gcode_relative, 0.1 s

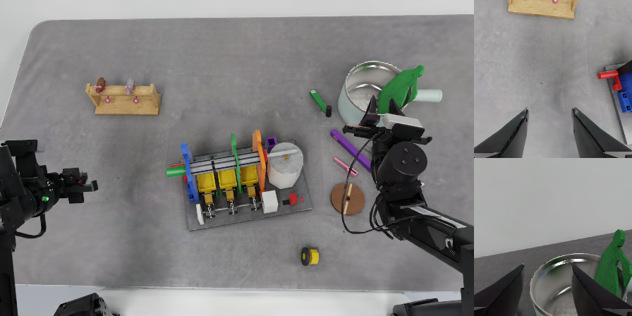R 433 -269 189, 100 -6 -6, -7 -98 -18, 37. L 251 332 214, 59 -9 -80, 2 -99 12, 33. Camera -1 2 866, 41 4 -91, 2 -100 -3

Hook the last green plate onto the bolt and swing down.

T1 G91 G1 X7.0 Y-13.3 Z-2.3 A0.6 B-0.5 C-0.7 S37.1
T2 G91 G1 X0.0 Y0.0 Z0.0 A0.0 B0.0 C0.0 S34.0
